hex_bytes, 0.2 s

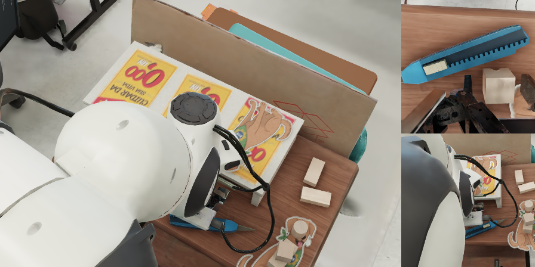R -14 933 392, -1 100 -1, -89 -1 45, 55. Camera 962, 0 86 51, 100 0 0

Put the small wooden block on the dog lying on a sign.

8058058098038088046AE
